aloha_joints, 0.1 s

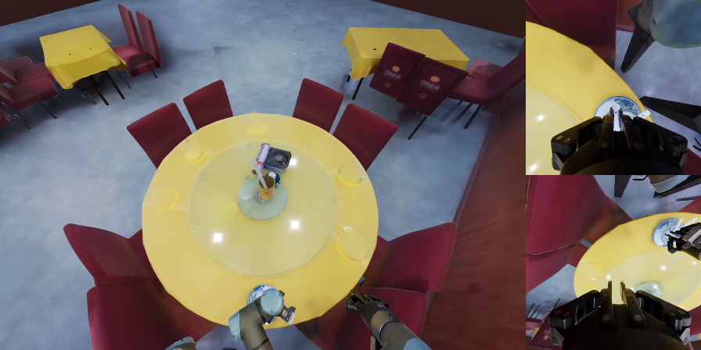R joints 45 -128 111 -95 -71 -41, 369 -303 407, 46 1 -89, -1 100 0, 19. L joints 33 -96 125 -123 -96 -116, 315 -35 134, -6 -9 -99, -86 50 0, 11. Camera 312 24 1224, 55 3 -83, 5 -100 0
[0.583, -1.675, 2.184, -2.140, -1.669, -2.025, 0.12, 0.789, -2.228, 1.946, -1.652, -1.235, -0.715, 0.22]

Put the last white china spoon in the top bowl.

[0.581, -1.672, 2.186, -2.146, -1.664, -2.032, 0.00, 0.789, -2.228, 1.946, -1.652, -1.235, -0.715, 0.22]
